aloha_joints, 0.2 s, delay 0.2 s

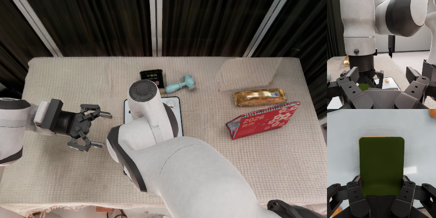R joints 43 36 -7 -108 7 144 77, 510 121 26, 0 -1 -100, -100 1 0, 59. L joints 38 33 -8 -122 -60 80 111, 448 237 170, -1 -100 0, -100 1 0, 85. Camera 260 47 847, 39 4 -92, 15 -99 3
[0.663, 0.573, -0.138, -2.129, -1.039, 1.402, 1.938, 0.99, 0.752, 0.635, -0.121, -1.891, 0.121, 2.516, 1.345, 0.70]

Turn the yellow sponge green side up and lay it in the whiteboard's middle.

[0.663, 0.570, -0.138, -2.130, -1.039, 1.404, 1.938, 1.00, 0.752, 0.635, -0.121, -1.891, 0.120, 2.516, 1.345, 0.99]
